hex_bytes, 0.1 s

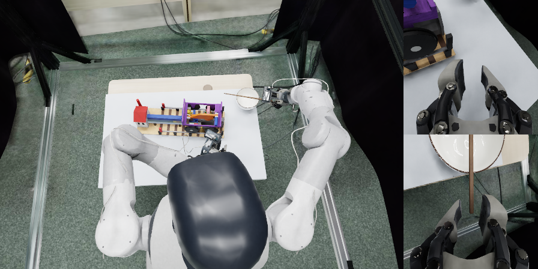R 338 1142 588, -45 83 32, 19 -26 95, 26. L 103 1147 356, 56 49 67, 83 -25 -50, 24. Camera 1235, 0 94 34, 100 0 0

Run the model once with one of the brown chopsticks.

7F880283E80080B7FFD36800800800800800800CFE
